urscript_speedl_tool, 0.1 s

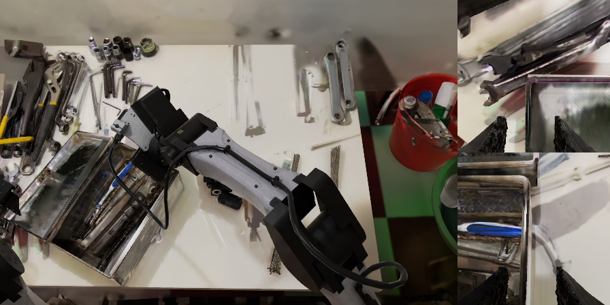R -189 785 401, -52 81 26, 47 1 88, 37. L -447 802 276, 9 99 -5, 47 0 88, 36. Camera 855, -2 89 46, 100 3 0

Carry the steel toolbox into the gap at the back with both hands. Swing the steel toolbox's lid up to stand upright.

speedl(in_tool([0.000, 0.000, 0.000, 0.00, 0.00, 0.00]), a=5) # right
rq_move(156) # right
speedl(in_tool([0.000, 0.000, 0.000, 0.00, 0.00, 0.00]), a=5) # left
rq_move(157) # left
